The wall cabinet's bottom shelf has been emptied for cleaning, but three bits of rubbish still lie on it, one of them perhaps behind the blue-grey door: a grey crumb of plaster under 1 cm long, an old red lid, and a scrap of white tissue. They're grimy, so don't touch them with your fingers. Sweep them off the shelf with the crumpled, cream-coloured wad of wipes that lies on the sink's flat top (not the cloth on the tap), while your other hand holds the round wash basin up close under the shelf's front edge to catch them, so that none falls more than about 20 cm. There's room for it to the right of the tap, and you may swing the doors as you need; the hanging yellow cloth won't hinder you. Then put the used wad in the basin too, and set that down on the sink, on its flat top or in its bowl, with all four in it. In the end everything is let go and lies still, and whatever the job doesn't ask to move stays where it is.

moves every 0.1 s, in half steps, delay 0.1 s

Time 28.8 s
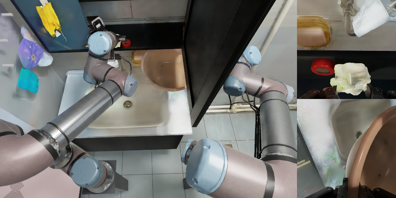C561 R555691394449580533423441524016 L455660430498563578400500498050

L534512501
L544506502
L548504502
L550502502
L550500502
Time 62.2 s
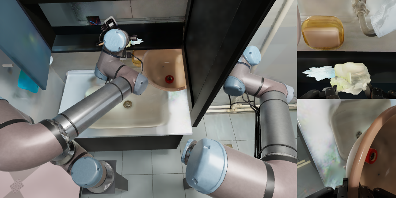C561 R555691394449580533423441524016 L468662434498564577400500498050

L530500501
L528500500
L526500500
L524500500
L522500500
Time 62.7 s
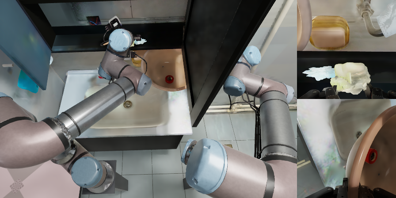C561 R555691394449580533423441524016 L472662434498564577400500498050

L520500500
L518500500
L516500499
L514500501
L514500501
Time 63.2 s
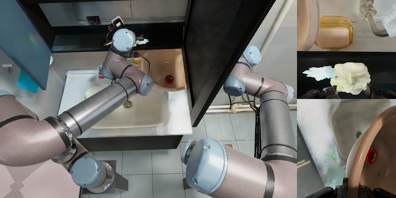C561 R555691394449580533423441524016 L475662434498564577400500498050

L512500501
L510500501
L510500499
L510500499
L508500499
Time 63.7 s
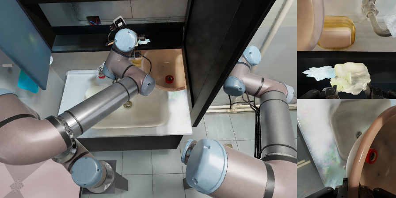C561 R555691394449580533423441524016 L477663434498564577400500498050

L508500501
L508500501
L508500501
L508500501
L508500501
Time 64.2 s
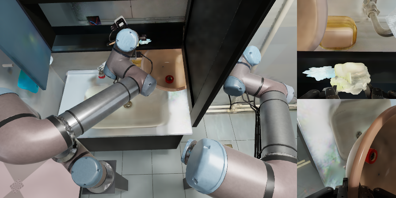C561 R555691394449580533423441524016 L478663434498564577400500498050

L508500499
L508500499
L506500499
hold
hold
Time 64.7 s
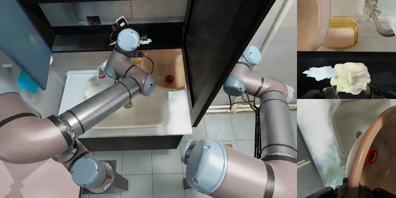C561 R555691394449580533423441524016 L479662434498564577400500498050

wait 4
L510500505500504500490
L521500510500506500490
L523500510500508500490
L527500516500520500490
L528500521500534500490
L528500525500546500490
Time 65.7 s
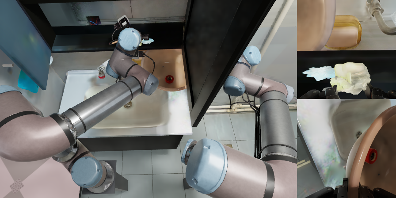C561 R555691394449580533423441524016 L482663435501564576400500502050

L530500529500554500490
L532500527500556500490
L534500525500556500490
L534500521502556500490
L535500517502554500490
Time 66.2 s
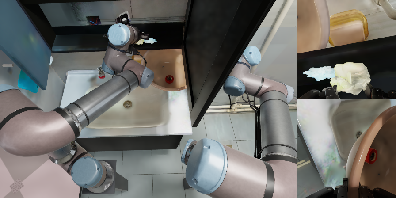C561 R555691394449580533423441524016 L487663439521565573404500527050

L535500515502554500490
L535500511500554500490
L540500505500554500490
L542500502500554500490
L543500492500540500490
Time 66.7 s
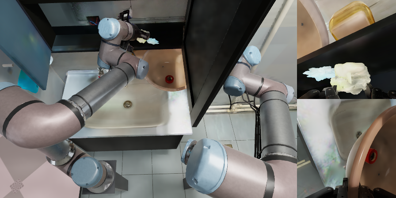C561 R555691394449580533423441524016 L492663441541565565415500553050

L542500484500528500490
L540500475500516500490
L539500471500508500490
L539500467
L537500465
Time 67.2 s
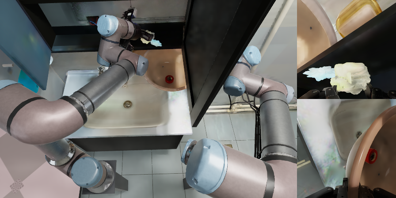C561 R555691394449580533423441524016 L499663439549565558424500565050

L533500469
L533500469
L533500469
L535500467
L537500465
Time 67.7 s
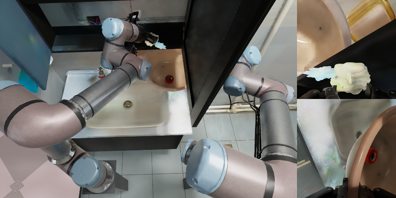C561 R555691394449580533423441524016 L504663434550565558424500565050

L537500465
L535500467
L529498472
L522496478
L515468461
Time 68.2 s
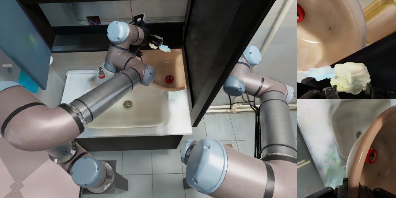C561 R555691394449580533423441524016 L509663430550565558424500565050

L509442445
L506418428
L503402418
L500420434
L498442454
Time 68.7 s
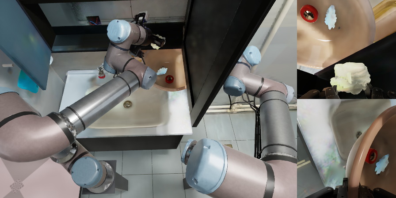C561 R555691394449580533423441524016 L511654422550565558424500565050

L498464472
L499480486
L499488492
L500494498
L500498500
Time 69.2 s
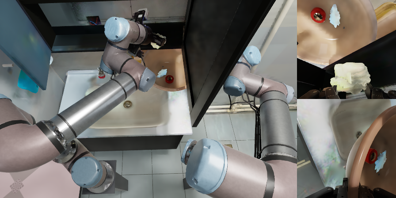C561 R555691394449580533423441524016 L511649417550565558424500565050

hold
hold
hold
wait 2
L500504502
hold
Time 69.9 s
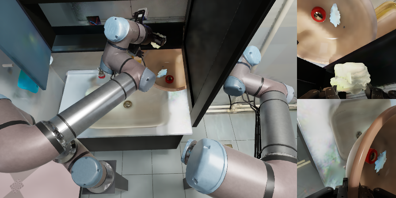C561 R555691394449580533423441524016 L511648417550564558424500565050

hold
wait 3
L505514492496500502490
L518552477483498507490
L534604451465494515490
L549662420447488528490
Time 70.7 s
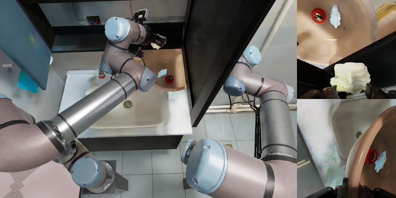C561 R555691394449580533423441524016 L512650416549566557424501565050

L552702388434482538490
L544722365430478548490
L530674388446482539490
L514662383452482544490
L503636392460484541490
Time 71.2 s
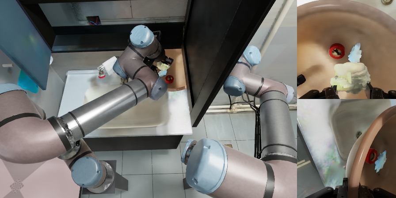C561 R555691394449580533423441524016 L519678401531588536418506558050

L498610409469486535490
L496576435478490526490
L496546459486494517490
L498524478493496509490
L499512488498498504490
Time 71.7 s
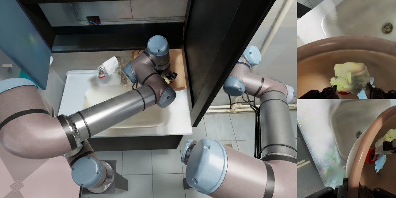C561 R555691394449580533423441524016 L519692389515596523414501552050

L501506494
hold
hold
hold
hold
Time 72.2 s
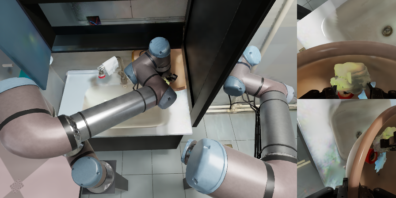C561 R555691394449580533423441524016 L519694388513597522414500551050

hold
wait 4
L500498502500500500522
L500498502500500500522
L500500500498500500522
L500500500498500500522
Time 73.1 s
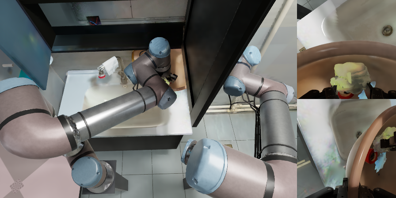C561 R555691394449580533423441524016 L519693388513596523414500551050

L500500500498500502522
L500502500500500502506
hold
hold
hold
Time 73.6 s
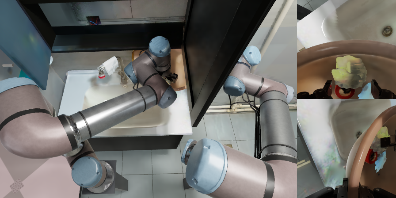C561 R555691394449580533423441524016 L519693388513597522414500551072

hold
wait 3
L498480496
L495460493
L489416487
L483376482
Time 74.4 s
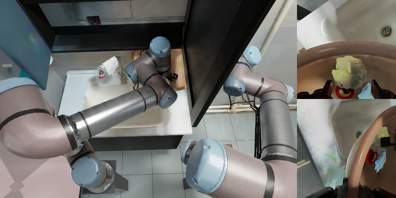C561 R555691394449580533423441524016 L518692388512597522414499551072

L462350477502494498500
L444336473504490496500
L450370478504492496500
L428376474508486495500
L408382472510484495500
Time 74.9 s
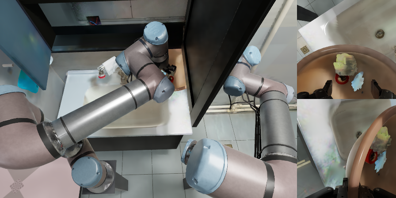C561 R555691394449580533423441524016 L513673385513596524413499549072

L388378470512478495500
L372374467515476493500
L398402473510480495500
L392400472510480495500
L388398472512478495500
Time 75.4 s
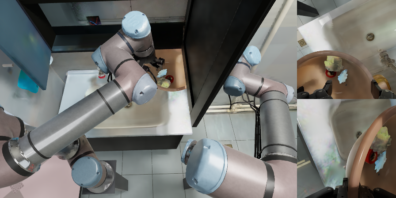C561 R555691394449580533423441524016 L498656380512594531408499540072

L378388469512476495500
L368380466515474493500
L396404473510480495500
L412420476508482495500
L427434482508486497500
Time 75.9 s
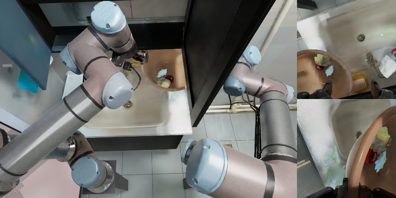C561 R555691394449580533423441524016 L482640376511592538404499529072

L449454487506490497500
L467468491504494498500
L480480494
L488488497
L494492497
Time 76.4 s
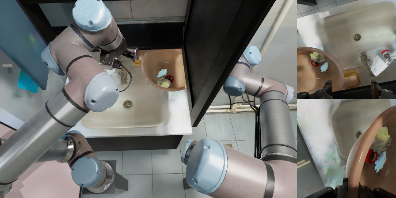C561 R555691394449580533423441524016 L475634374510591541403500524072

L496494500
L496496500
hold
hold
hold
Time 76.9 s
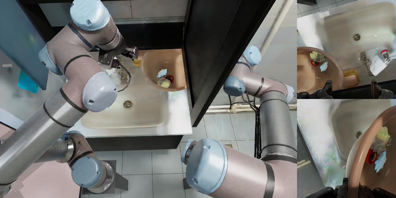C561 R555691394449580533423441524016 L474633374510591541403500524072

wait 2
R511520493
R536570473500500496490
R563636441499500494490
R583694405499500492490
R570668414499500492490
R562686393499500494490
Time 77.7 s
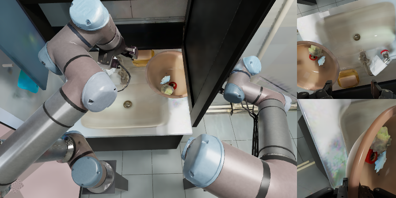C561 R561704388451581532421443524016 L474633374510591541403500524072

R546676390
R531652398498500496490
R519610423
R508568451
R504536474
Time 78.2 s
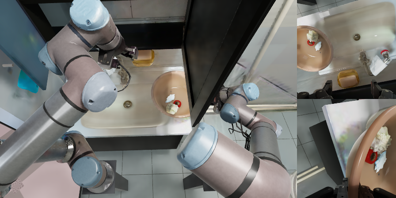C561 R568728373453582532420445524016 L474633374510591541403500524072

R501518486
R501506494
R500500500
R500496504
R499494506
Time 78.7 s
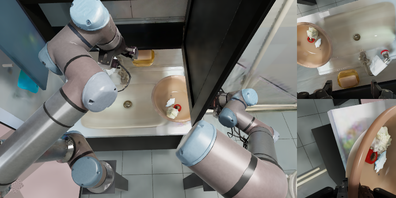C561 R569732370453583532420446524016 L474633374510591541403500524072

R499494506
R499494506
R500494504
hold
hold
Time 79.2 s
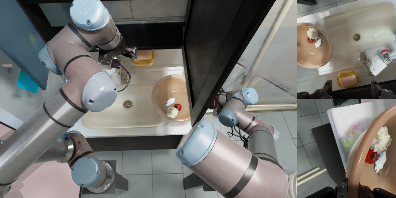C561 R569731371454583532420446524016 L474633374510591541403500524072

hold
hold
R500508498
R502514498
R502518498
R500518498
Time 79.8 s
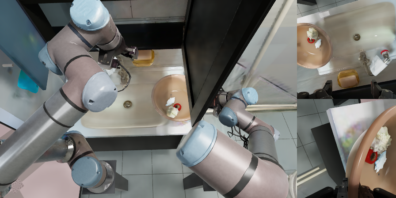C561 R569731371453583532420445524016 L474633374510591541403500524072

R500516498
R500512500
R500508500500500500539
R500506500500500500539
R500504498500500500539
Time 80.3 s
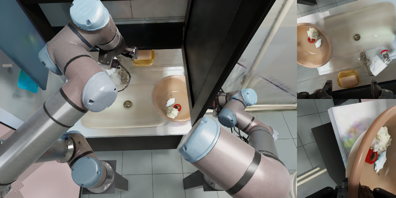C561 R569733371453583532420445524016 L474633374510591541403500524072

R498504498500500500539
R498504498500500500529
R500502498500500500514
hold
hold
